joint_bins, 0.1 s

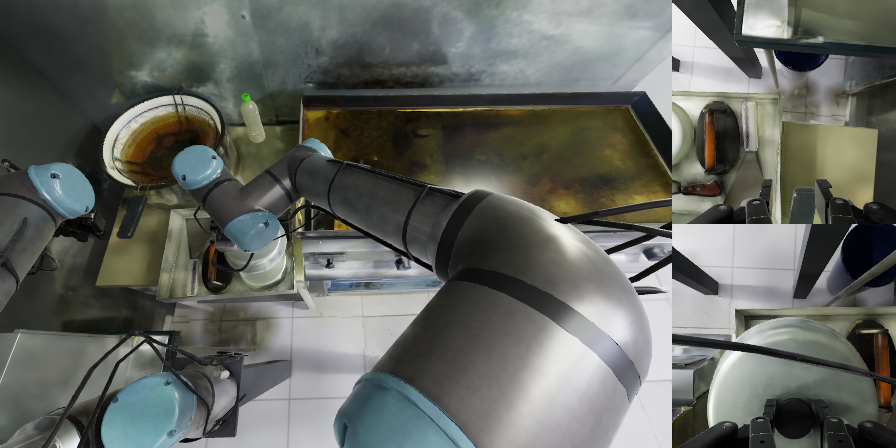R joints 133 -63 95 -122 -90 41, 362 218 234, 0 0 -100, -4 100 0, 33. L joints 107 -98 122 -114 -90 12, 340 548 320, -1 0 -100, -9 100 0, 38. Camera 89 2 922, 40 -1 -91, -2 -100 0

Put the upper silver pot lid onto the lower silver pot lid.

128 132 129 123 128 128 1 128 128 128 128 128 128 109
